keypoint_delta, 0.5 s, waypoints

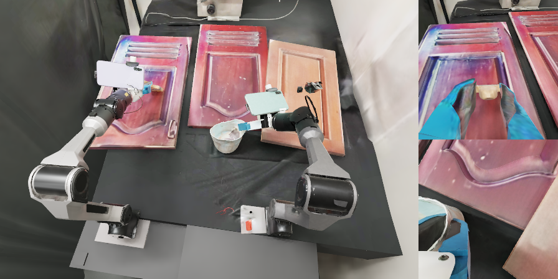R 125 791 489, -42 78 46, 90 28 35, 7. L -259 721 661, 13 53 84, 99 -1 -14, 24. Camera 883, -1 88 48, 100 1 0

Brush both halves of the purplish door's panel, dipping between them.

R499500500505500502497497499 L500505519478500505525500498
